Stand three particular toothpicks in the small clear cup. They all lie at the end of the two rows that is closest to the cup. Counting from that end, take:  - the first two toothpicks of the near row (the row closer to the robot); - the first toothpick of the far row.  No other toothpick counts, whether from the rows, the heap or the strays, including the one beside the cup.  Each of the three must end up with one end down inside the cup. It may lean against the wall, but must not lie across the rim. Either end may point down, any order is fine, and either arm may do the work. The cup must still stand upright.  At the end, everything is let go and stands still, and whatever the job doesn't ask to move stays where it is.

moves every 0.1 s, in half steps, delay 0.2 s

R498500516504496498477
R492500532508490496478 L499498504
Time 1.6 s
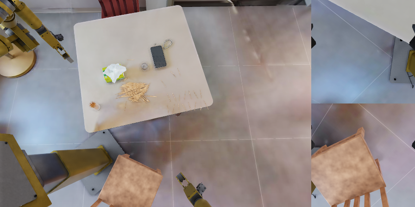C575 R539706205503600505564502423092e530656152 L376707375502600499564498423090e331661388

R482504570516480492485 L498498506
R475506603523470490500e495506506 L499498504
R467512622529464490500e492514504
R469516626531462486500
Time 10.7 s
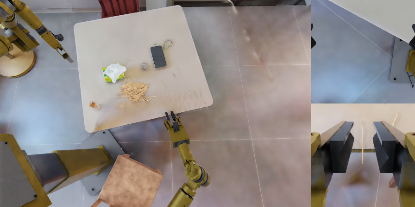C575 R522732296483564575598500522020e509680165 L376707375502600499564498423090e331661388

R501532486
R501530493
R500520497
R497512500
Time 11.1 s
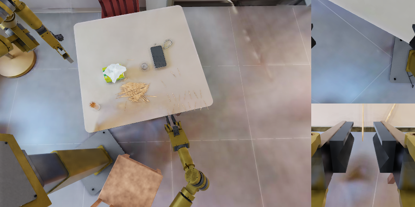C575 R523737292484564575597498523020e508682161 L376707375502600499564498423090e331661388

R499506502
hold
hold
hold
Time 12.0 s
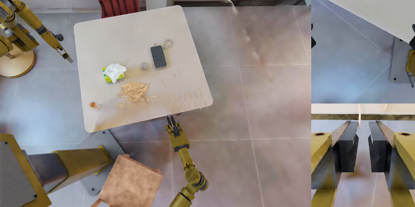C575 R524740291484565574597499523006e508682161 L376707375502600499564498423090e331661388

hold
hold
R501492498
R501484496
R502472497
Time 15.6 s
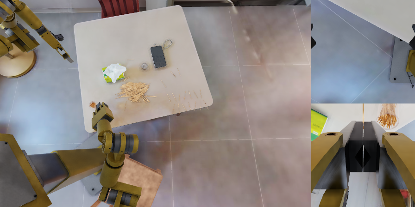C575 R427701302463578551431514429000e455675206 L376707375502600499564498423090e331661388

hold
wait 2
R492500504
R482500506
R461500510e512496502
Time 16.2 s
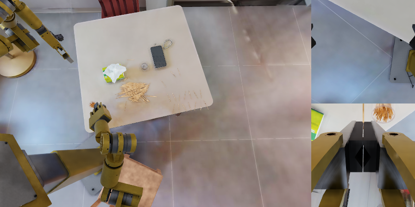C575 R425701302463577551430513430000e456675205 L376707375502600499564498423090e331661388

R444500512e512492504
R446506513
R444508516
R452526513e504500498
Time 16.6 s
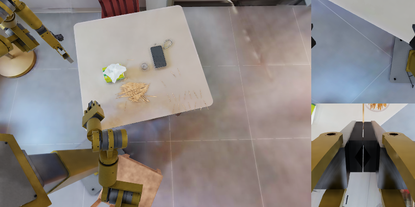C575 R418702304464577552430514430000e457675206 L376707375502600499564498423090e331661388

R467544509e523510490
R493558505
R503558502
R506550499e527514486
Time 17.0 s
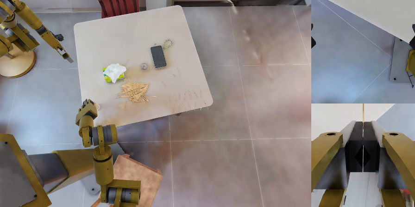C575 R409707307463577552430514430000e457675205 L376707375502600499564498423090e331661388

R504540498e534508489
R510528500
R504518501
R502508501
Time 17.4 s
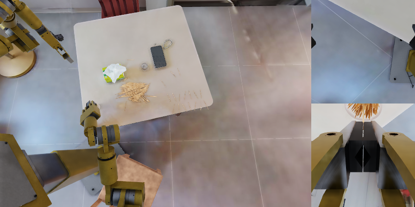C575 R410716308463577552430514430000e461677202 L376707375502600499564498423090e331661388

Re513498500
Re513498500
hold
hold
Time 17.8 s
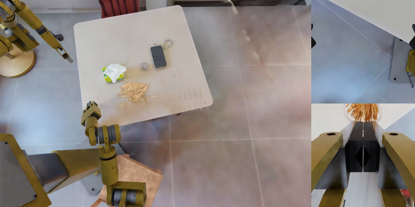C575 R410718308463577552430514430000e462678202 L376707375502600499564498423090e331661388

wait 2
R500500500500500500514
R500500500500500500508
R500500500500500500506
hold
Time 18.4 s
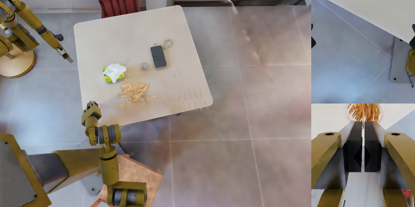C575 R410718308463577552430514430005e463677202 L376707375502600499564498423090e331661388

hold
hold
hold
hold
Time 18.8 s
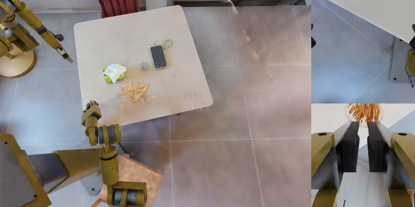C575 R410718308463577552430514430008e463677202 L376707375502600499564498423090e331661388

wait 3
R507490498501496496500
R514480496502492491500
R544472496505482481500
R571470495508474471500e568458521
R609476497511466457521e589448517
R638484497513458449521
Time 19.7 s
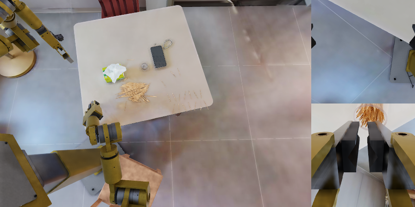C575 R415714306466580549439521423008e468673204 L376707375502600499564498423090e331661388

R646490499513458449515
R646496499513458449500
R643502496514458447500
R642506498514458447500
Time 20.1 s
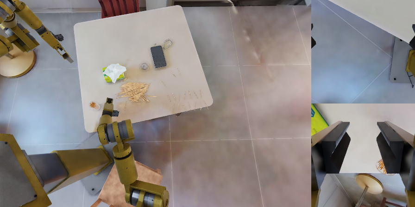C575 R441711305479585549478545413028e485664205 L376707375502600499564498423090e331661388

R641512497511458447500
R639516495511458447500
R636520496511458447500e561500446
R636524493510458449500e557506438
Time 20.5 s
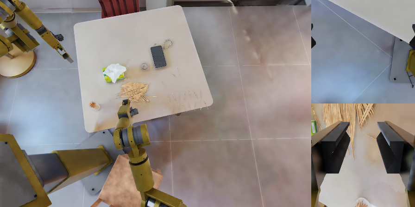C575 R469713305496585553527552419028e500659199 L376707375502600499564498423090e331661388

R630528494511458450500
R634534492511458450500
R631542489510458449500
R628546490510460449500
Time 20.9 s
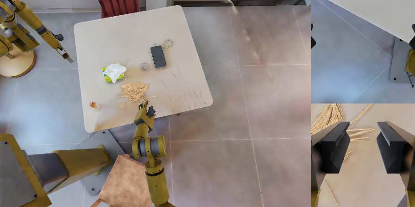C575 R495717306508578562570540441028e512660187 L376707375502600499564498423090e331661388

R610548490508466458500
R596548489506472464500
R572540493505478471500
R555538492505482478500
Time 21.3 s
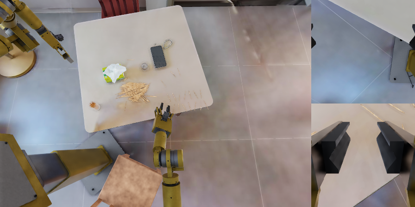C575 R518724306514568572594514468028e520660172 L376707375502600499564498423090e331661388

R534528496503488487500e499512482
R524520496501494493500e497512490
R508508499
R504504498
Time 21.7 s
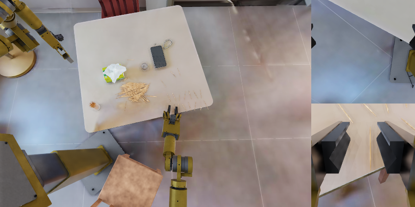C575 R528730305515564575598501481028e522662167 L376707375502600499564498423090e331661388

hold
hold
R502502501500500500471
R503504502500500500471
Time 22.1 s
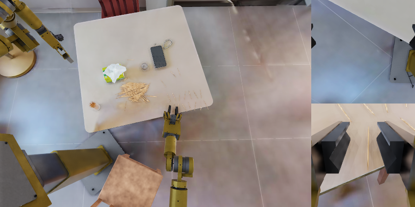C575 R528731305514564575598500481028e522662166 L376707375502600499564498423090e331661388

R508510503500502500482
R509514505498504499500
R503516502
R499514502501502498500
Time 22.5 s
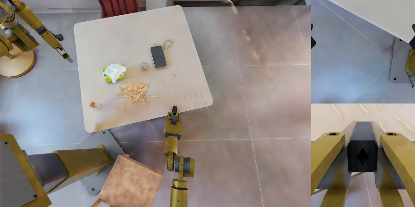C575 R531733305516564575598499480000e521663166 L376707375502600499564498423090e331661388

R500512500
R498510499
R500504500
hold
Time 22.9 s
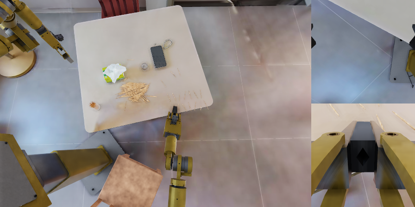C575 R532735306518564575598499478000e520664167 L376707375502600499564498423090e331661388

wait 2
R498504499
R498506499
R500506497499496502500
R499506494499492502500
R503504492500490500500
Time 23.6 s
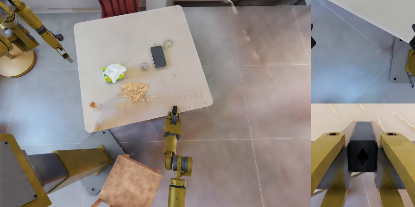C575 R531735306517563576598499479000e520664167 L376707375502600499564498423090e331661388

R503504492500490500500
R506504489500488500500
R504504488498484499500
R507504485497484500500
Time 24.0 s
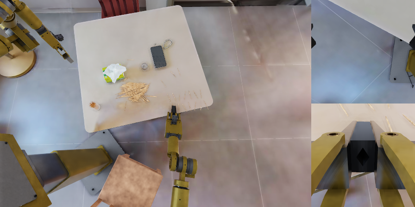C575 R529735306510563577599499488000e521663166 L376707375502600499564498423090e331661388

R506504487499482502500
R507504488499482502500
R506506487499484502500
R504504488500484503500
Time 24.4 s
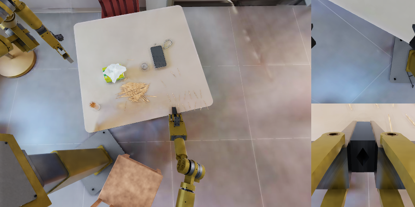C575 R530735304499563577600499502000e522662164 L376707375502600499564498423090e331661388

R504504488499484502500
R502504491499486502500
R501502493500488500500
R502502494500492500500
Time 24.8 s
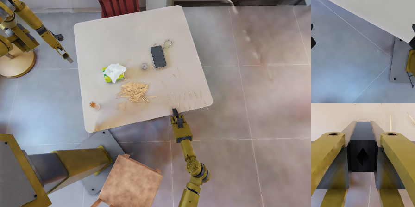C575 R530735302489564576599499515000e521663165 L376707375502600499564498423090e331661388

R501504496499492502500
R501504496
R500502497500498500500
R500490497
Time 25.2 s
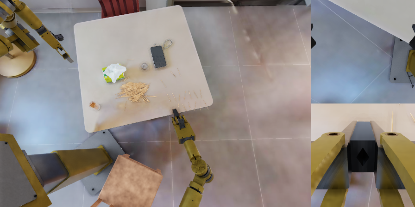C575 R530735301483564575598500522000e521663168 L376707375502600499564498423090e331661388

R500480497
R501476498500500500522
R503476500500500500522
R503486500500500500518
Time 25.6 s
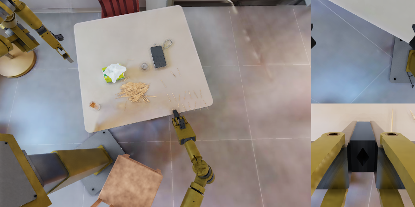C575 R531734300483564575598500522001e521663167 L376707375502600499564498423090e331661388

R502492501
hold
hold
hold
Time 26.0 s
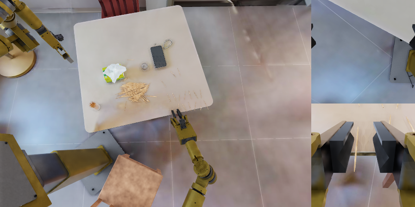C575 R531731300483564575598500522020e523661166 L376707375502600499564498423090e331661388

hold
R499502489
R499504479500502500500
R501516467500504500500
R499524463
R498534470497504500500
R496540482
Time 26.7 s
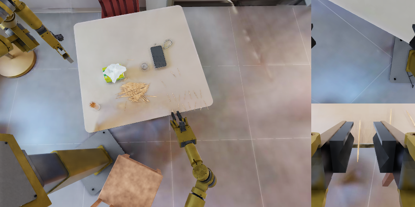C575 R531732296484564575598500521020e523662161 L376707375502600499564498423090e331661388

R496530492
R497522498500502500500
R499510502
R498504499
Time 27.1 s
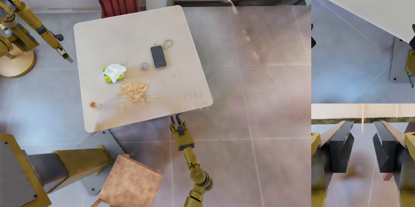C575 R531738292486565575598499519020e523665158 L376707375502600499564498423090e331661388

hold
hold
R500500500500500500479
R500500500500500500479
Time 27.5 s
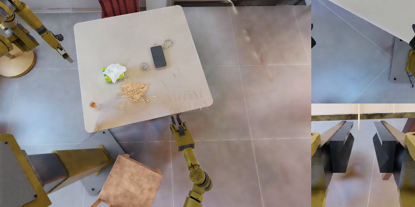C575 R531739292487565575598499518020e523665158 L376707375502600499564498423090e331661388

R500500500500500500489
hold
hold
hold
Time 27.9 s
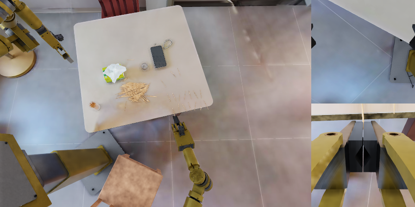C575 R531739292487565575598499518001e523665158 L376707375502600499564498423090e331661388

R501492498
R501484496
R501472498
R501464498
R503474500
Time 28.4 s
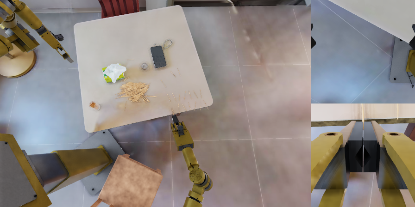C575 R530737292486564575598500518001e523664157 L376707375502600499564498423090e331661388

R503490500
hold
hold
hold
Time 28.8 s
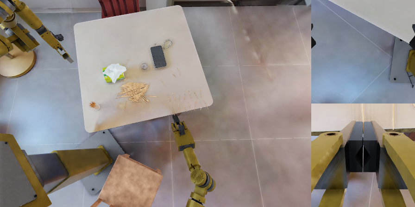C575 R530733292486564575598500518000e525662156 L376707375502600499564498423090e331661388

R495490503498506506499
R491480508496510512499
R469462516491522521499
R448448520485534532499
R429438522484536536500
R448456517490526523500
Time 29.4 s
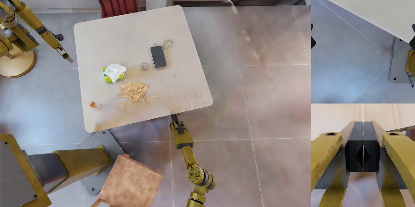C575 R527729293488568573599515502000e527658158 L376707375502600499564498423090e331661388

R434458519489528527500
R450470511491524524500
R428460517489528527500
R397460518478548547500
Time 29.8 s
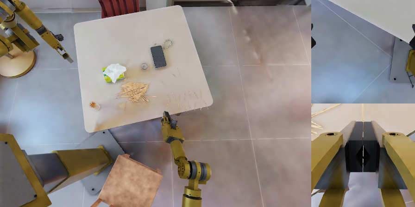C575 R514720296489572569590536476000e528651164 L376707375502600499564498423090e331661388

R376452521479550549500
R373452522480550551500e465500577
R371460518480550551500e457510576
R368464518479550552500
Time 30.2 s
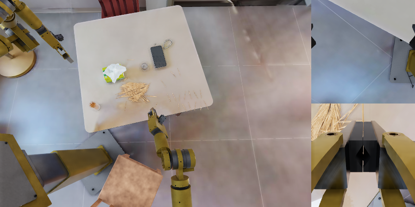C575 R495714298488578561558556440000e525647175 L376707375502600499564498423090e331661388

R366470514479550552500
R368470512479552552500
R367476507479552552500
R367478507478550554500
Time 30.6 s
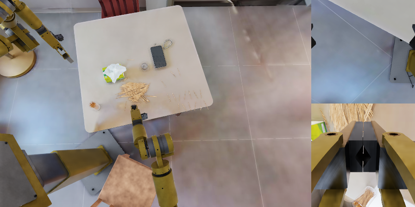C575 R469707301480581555503556417000e516649190 L376707375502600499564498423090e331661388

R371484505479548552500e432542543
R375488503479548549500e430550534
R392494498483538540500
R413496497488530531500
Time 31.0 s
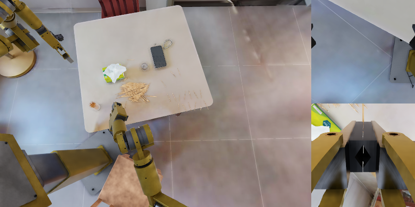C575 R444704302470580552451534420000e505654199 L376707375502600499564498423090e331661388

R443500498493520522500
R464500497494510513500e465534503
R484502498498504506500e473524502
R486498499
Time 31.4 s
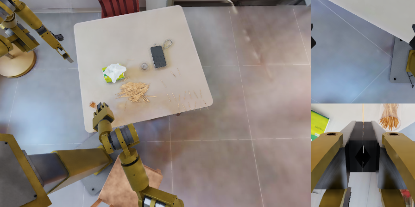C575 R429703302465578552430515430000e496660202 L376707375502600499564498423090e331661388

hold
hold
hold
R490500503
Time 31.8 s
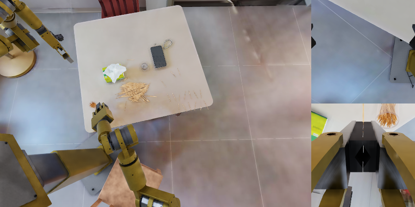C575 R428703302464577552429514431000e493663202 L376707375502600499564498423090e331661388

R483500505
R463500509
R444500512e436518523
R435500515e423522523
R426500513
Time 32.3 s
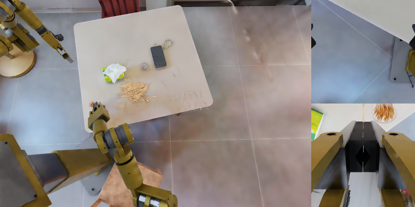C575 R423703303464577553429515431000e489663204 L376707375502600499564498423090e331661388

R439516513
R449530513
R471544508e458530492
R490552503e465536483
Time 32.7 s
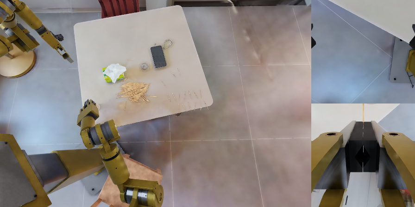C575 R411705307464577553429514431000e478666207 L376707375502600499564498423090e331661388

R496548499
R500540500
R502526501
R501518498
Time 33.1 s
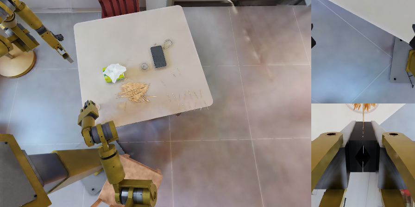C575 R408714308463577553430514430000e472672205 L376707375502600499564498423090e331661388

R501508498
hold
hold
hold
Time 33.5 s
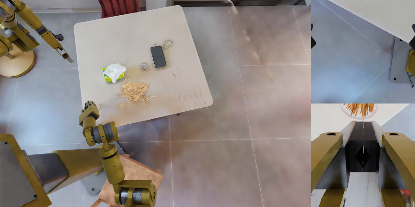C575 R408716308463577552430514430000e472673204 L376707375502600499564498423090e331661388

R500502500500500500514
R500500500500500500508
R500500500500500500506
hold
hold
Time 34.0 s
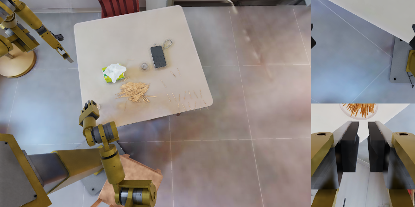C575 R408716308463577552430514430008e472673204 L376707375502600499564498423090e331661388

hold
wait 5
R506492499501496496500
R514482498502492491500
R543472504509480479500
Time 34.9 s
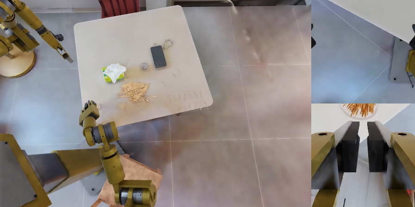C575 R408716308463577552430514430008e473672204 L376707375502600499564498423090e331661388

R569468506514470470500
R607476513517462460522
R630484519520454452522
R642492521521452448515
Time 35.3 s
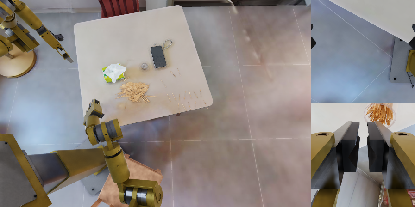C575 R418712308467579551449530420011e479667206 L376707375502600499564498423090e331661388

R642498521521452448500
R638504520521452448500
R638508520520454449500
R633512519520454449500e550492469
